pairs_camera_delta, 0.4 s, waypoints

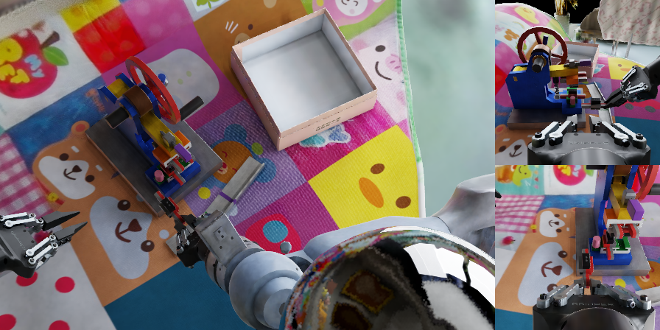R -108 89 1088, -45 -22 86, 76 -60 25, 10. L -248 80 989, 65 -30 70, 64 71 -30, 19. Camera 1113, 0 -39 -92

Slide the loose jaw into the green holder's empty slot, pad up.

R: position x=+48 y=-28 z=-2 rotation rx=+0.6 ry=-0.7 rz=-0.7 grip=-10 | L: position x=+0 y=+0 z=+0 rotation rx=+0.0 ry=+0.0 rz=+0.1 grip=+1
